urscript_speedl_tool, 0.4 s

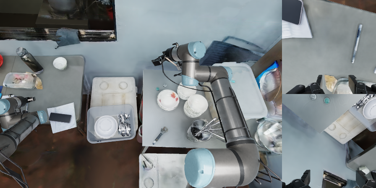R 161 774 643, -41 78 47, -71 5 -70, 88. L -692 1115 501, -11 84 53, -97 2 -23, 55. Camera 1143, 7 89 46, 100 -8 0

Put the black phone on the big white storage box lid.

speedl(in_tool([-0.092, 0.189, 0.279, -0.19, -0.09, -0.25]), a=5) # right
rq_move(0) # right
speedl(in_tool([0.000, 0.000, 0.000, 0.00, 0.00, 0.00]), a=5) # left
rq_move(97) # left
